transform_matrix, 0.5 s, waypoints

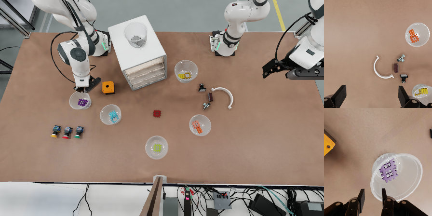R 411 -511 130, 9 -37 -92, 84 -47 27, 34. L 519 492 485, 0 3 -100, -1 -100 -3, 89. Camera 844 38 1050, -31 -2 -95, -1 100 -2
right matrix: 0.537 0.838 0.093 0.411 0.800 -0.472 -0.369 -0.511 -0.266 0.273 -0.925 0.130; gripper: 0.034
left matrix: 1.000 -0.011 0.000 0.519 -0.011 -1.000 0.026 0.492 -0.001 -0.026 -1.000 0.485; gripper: 0.089

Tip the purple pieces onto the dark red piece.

right matrix: 0.536 0.839 0.095 0.417 0.801 -0.471 -0.370 -0.537 -0.266 0.275 -0.924 0.060
